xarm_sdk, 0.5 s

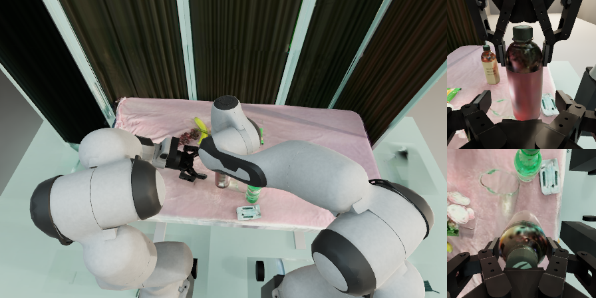R 390 70 266, 0 0 -100, -100 -6 0, 58. L 388 138 240, 6 -94 -34, -100 -6 0, 85. Camera -115 42 1098, 57 3 -82, 9 -100 2
right.set_servo_cartesian([390.5, 70.4, 265.7, 179.9, -0.1, -86.8])
right.set_gripper_position(582)
left.set_servo_cartesian([387.6, 138.5, 240.4, 179.8, -70.2, -86.3])
left.set_gripper_position(846)

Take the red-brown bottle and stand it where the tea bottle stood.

right.set_servo_cartesian([390.6, 70.2, 265.5, 179.9, -0.1, -86.7])
right.set_gripper_position(188)
left.set_servo_cartesian([388.0, 83.3, 217.5, 179.6, -69.6, -86.1])
